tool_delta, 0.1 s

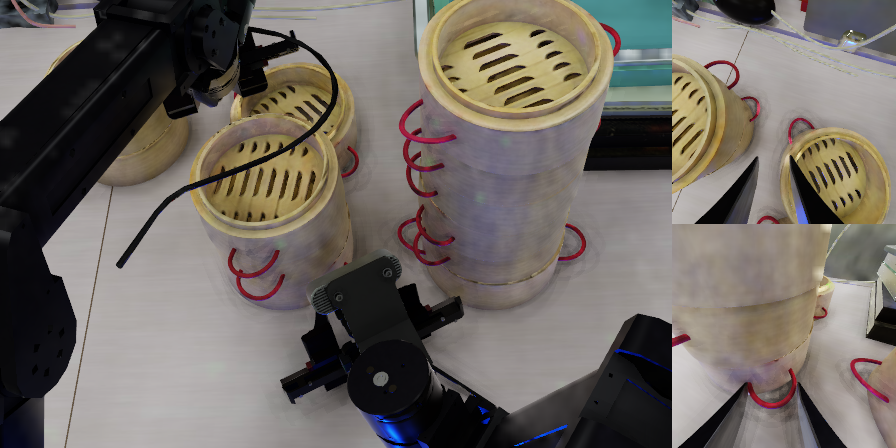R -60 702 338, -40 29 87, 91 -1 42, 41. L -184 636 544, -18 84 51, 95 1 32, 30. Camera 725, -8 86 51, 100 9 0

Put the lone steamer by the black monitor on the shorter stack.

R500500500500500500490 L497503497495494508501
